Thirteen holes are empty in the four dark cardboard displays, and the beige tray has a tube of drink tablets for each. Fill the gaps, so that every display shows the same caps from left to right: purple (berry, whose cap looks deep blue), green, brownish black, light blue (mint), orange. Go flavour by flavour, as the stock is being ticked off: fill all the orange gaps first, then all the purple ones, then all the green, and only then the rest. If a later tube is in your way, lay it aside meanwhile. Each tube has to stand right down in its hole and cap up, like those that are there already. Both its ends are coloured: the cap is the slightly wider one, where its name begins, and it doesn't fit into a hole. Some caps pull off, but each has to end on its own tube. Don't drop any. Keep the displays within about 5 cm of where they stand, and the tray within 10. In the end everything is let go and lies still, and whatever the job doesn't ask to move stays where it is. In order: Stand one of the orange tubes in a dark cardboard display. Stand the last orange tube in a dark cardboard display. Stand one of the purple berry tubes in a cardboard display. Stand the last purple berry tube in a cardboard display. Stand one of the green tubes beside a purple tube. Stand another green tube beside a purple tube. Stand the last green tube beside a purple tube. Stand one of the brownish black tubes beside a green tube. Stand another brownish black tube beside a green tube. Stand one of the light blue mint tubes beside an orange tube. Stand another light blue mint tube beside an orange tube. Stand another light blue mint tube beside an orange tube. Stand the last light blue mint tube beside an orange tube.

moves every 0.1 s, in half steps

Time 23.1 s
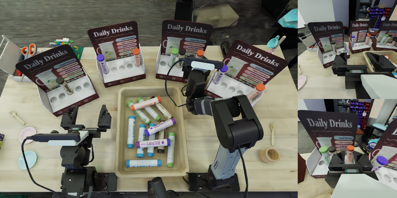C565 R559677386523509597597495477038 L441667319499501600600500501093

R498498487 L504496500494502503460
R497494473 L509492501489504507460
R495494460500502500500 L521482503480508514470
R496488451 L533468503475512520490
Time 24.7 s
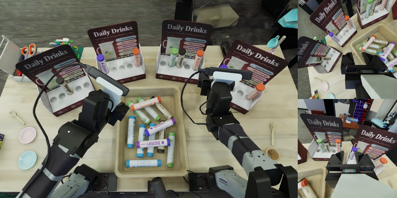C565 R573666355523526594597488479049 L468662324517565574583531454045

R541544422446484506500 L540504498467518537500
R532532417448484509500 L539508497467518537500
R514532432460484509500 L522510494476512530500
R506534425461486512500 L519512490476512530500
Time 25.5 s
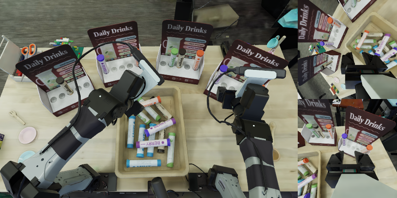C565 R586668335517556581598492485049 L483664327508584553563537432045

R491512423472492516500 L520510493479512529500
R487512426475492516500 L524516491475514532500
R482516427477492517500 L524520486472516537500
R483514433479494516500 L541524494470520540500
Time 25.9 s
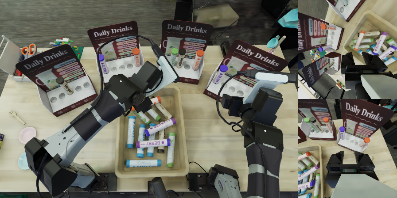C565 R588668325514565575599497484049 L491665328502590543553536423045

R482508443483494513500 L543536490468522544500
R478504462489492512500 L533546487467520545500
R480504475492492509500 L521546487471518543500
R482502483494492506500 L505538487476514534500
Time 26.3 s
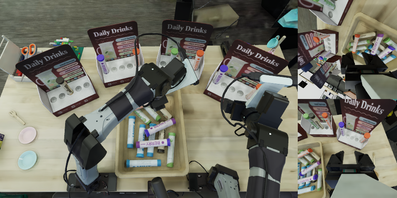C565 R587669320512569571599500484049 L501672330491594532539533414045

R484500488498494503500 L493534489482510527500
R484496491498494503500 L488528493488506521500
R486496492500494504500 L490526497491506516500
R488496493 L493526500492504514500
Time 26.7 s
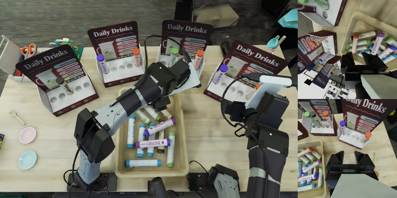C565 R586669319509570571599501486049 L502676330486595528534531411045

R491496495 L495524501495504513500
R495498497 L493518500496502511500
L493516500497502510500
L494516503498502508500
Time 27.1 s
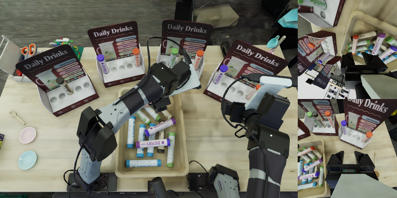C565 R585668319508570571599502487049 L502678331485595527533530411045

L494520506498502508500
L493524505497502510500
L490524501494502510500
L488522497494500510500
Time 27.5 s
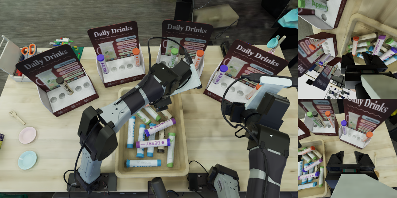C565 R585668319508570571599502487049 L503679332486595527533531411045

L487518495494500510500
L487514495494500510500
L487514495494500510500
L487514495495500509500
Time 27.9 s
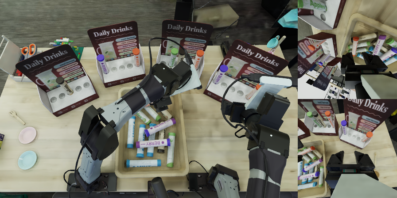C565 R585668319508570571599502487049 L503681332485595527532530410045

L489510496497500510500
L491502495499500506500
L491500495
L493498496
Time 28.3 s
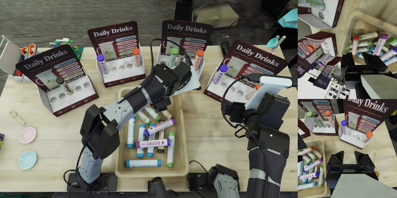C565 R585668319508570571599502487049 L502682332482595526532530410045

L497498498
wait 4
L501510505
L506522510
L510546519
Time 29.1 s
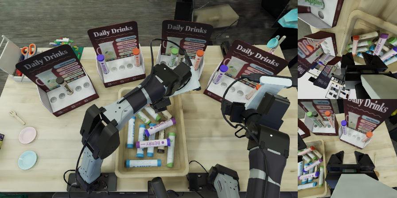C565 R585668319508570571599502487049 L502682332482595526531530410045

L514566524
L512568523
L509562524501500498500
L507550525
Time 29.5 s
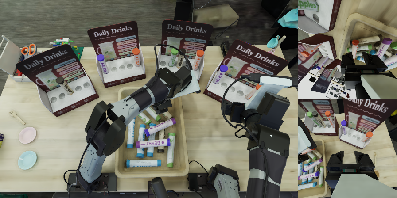C565 R585668319508570571599502487049 L504691333481595525531530410045

L507542525503500495500
L505538524
L503538518
L501536514
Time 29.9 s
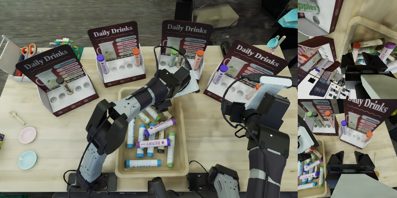C565 R585668319508570571599502487049 L504695336482595526531531410045

L500534512
L501532510
L499532509
L498532511
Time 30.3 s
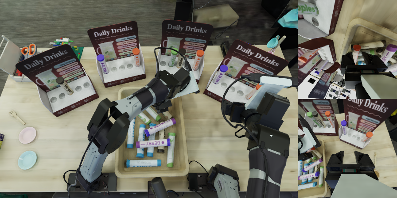C565 R585668319508570571599502487049 L505697337483595527531531410045

L498528508
L496522507
L497518505
L496516502
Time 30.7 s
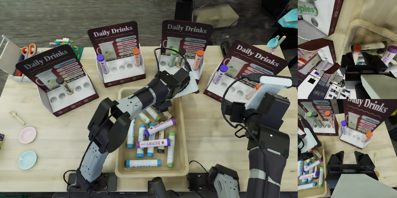C565 R585668319508570571599502487049 L505698337483595527531531410045

L496516502
L496516502
L496514502
L499510502
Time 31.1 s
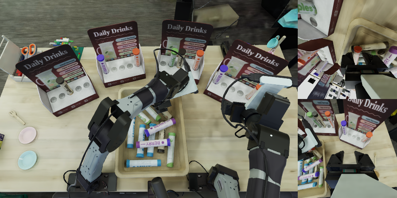C565 R585668319508570571599502487049 L504700338482595526531531410045

L501506498
hold
hold
hold
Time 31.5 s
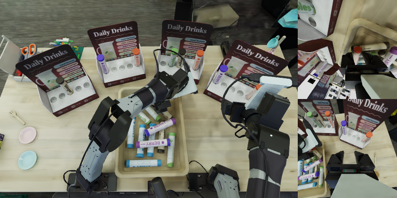C565 R585668319508570571599502487049 L504701338483595526531530410045

hold
hold
L500498500503500499465
L500498500503500499465
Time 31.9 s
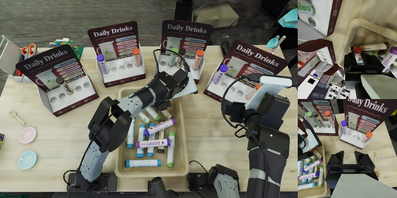C565 R585668319508570571599502487049 L504701338483595526531530410027

L500496500503500499482
L500496500501500498485
L500496500501500498485
L500496500501500498485
L507460500504500498490
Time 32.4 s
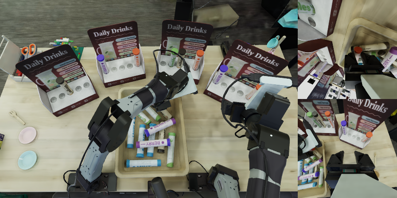C565 R585668319508570571599502487049 L504701338483595526531530410026

L512426500506500494490
L507400504511496493490
L498378511517490491490
L481382512523482488490
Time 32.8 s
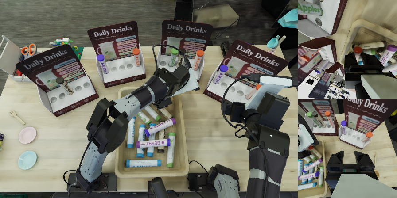C565 R585668319508570571599502487049 L505693339485595528534532411026

L463390516529476486490
L445394515536470486490
L429400519538466487490
L420402526542462483490
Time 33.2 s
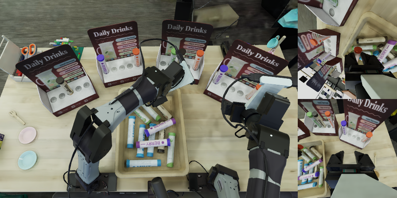C565 R585668319508570571599502487049 L498682338487592537545539420026

L418398529548460481490
L418402526550460478490
L420406526552460477490
L420414526552460474490
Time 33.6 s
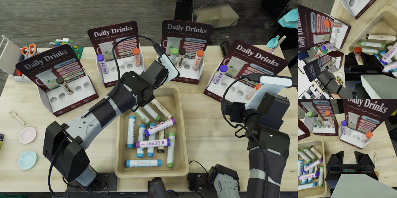C565 R585668319508570571599502487049 L485672337487585551561547437026

L420420526553458475490
L421424524553458473490
L424426523555458472490
L425428521555460472490
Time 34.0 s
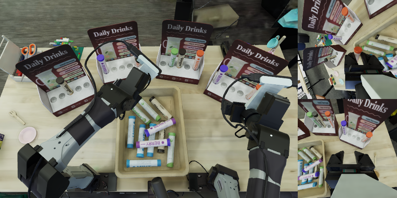C565 R585668319508570571599502487049 L472668336484576563576550458026

L425426521556458470490
L426428520555458469490
L427428518555458469490
L426430515555458469490
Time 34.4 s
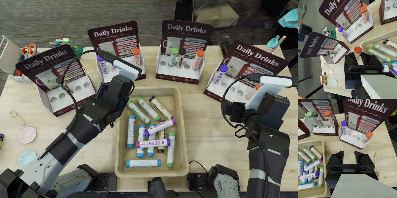C565 R585668319508570571599502487049 L460665335481566573587546481026

L427432511556460470490
L426434508557460469490
L427432506557460469490
L428430509557458469490
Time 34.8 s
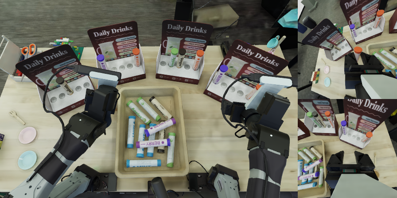C565 R585668319508570571599502487049 L449663333474555580593537505026

L429430507558458467490
L427434506558460467490
L426434504558460467490
L429434507560462468490
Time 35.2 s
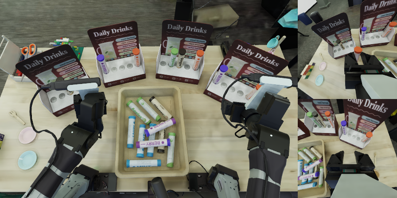C565 R585668319508570571599502487049 L438662331465543583594522528026

L430434513561462471490
L439438525559468474490
L449438535555472476490
L468436535548482481490
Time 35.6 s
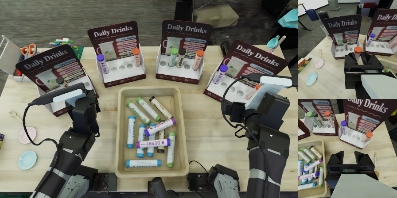C565 R585668319508570571599502487049 L429662333456533584590507544026

L481438540539488488490
L490442541535494492490
L493448540531496495490
L495452536528496495490
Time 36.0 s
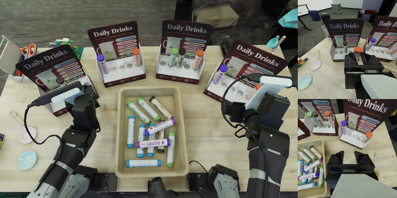C565 R585668319508570571599502487049 L427662337454528584588502547026

L496450530526498494490
L496450530525498496490
L496452530523498497490
L498456531522500499490
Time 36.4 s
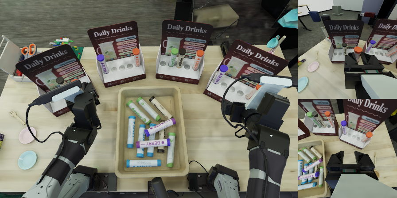C565 R585668319508570571599502487049 L427662340454526585588500548026

L498456527519500499490
L498452520520500498490
L500452516519500499490
L499452513519500499490
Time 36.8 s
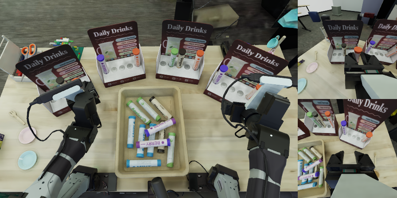C565 R585668319508570571599502487049 L427662341454525585588499547026

L497454512517498498490
L497456512517498498490
L498462511514498499490
L499466509512500500490
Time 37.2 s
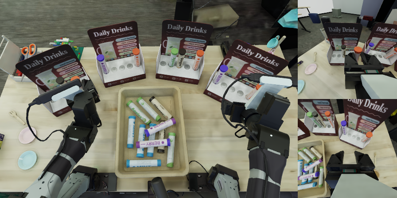C565 R585668319508570571599502487049 L427659342454521586588497547026

L499474506509500501490
L497480505
L500484504
L501490503
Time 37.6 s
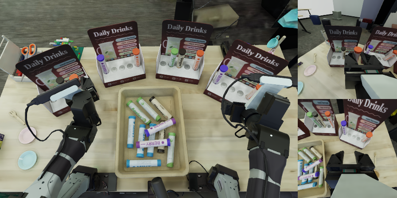C565 R585668319508570571599502487049 L427657343454518587588496547026

L502496501
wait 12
L499506506
L496510511502500501490
L492516526506500501490
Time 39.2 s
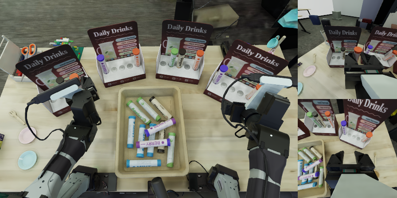C565 R585668319508570571599502487049 L427657344454518587588496547026

L488520537511498504490
L481526545516498505490
L479526544519500507490
L482512531519500504490
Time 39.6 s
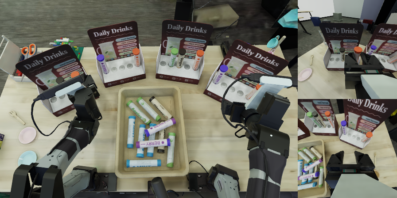C565 R585668319508570571599502487049 L424664351453516587588498548026

L487498527521502503490
L489490524521502503490
L487498523519500504490
L490504513512500503490
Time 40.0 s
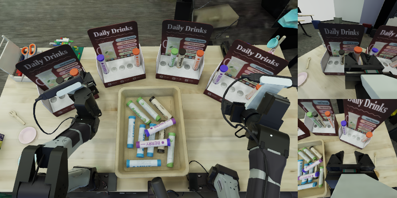C565 R585668319508570571599502487049 L422665355452509587588496548026

L492504509511500502490
L493500508511500502490
L491508508511500502490
L492512509508500502490
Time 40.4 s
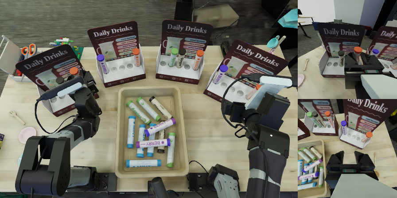C565 R585668319508570571599502487049 L421665358452506588588495548026

L492508509508500502490
L493506508508500502490
L493500505508502502490
L495498501506502501490
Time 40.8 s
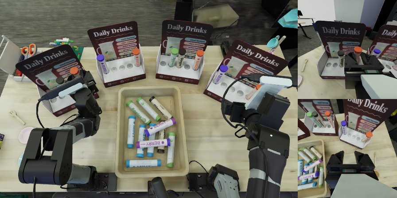C565 R585668319508570571599502487049 L420667359452504588588495548026

L497496501
hold
hold
hold
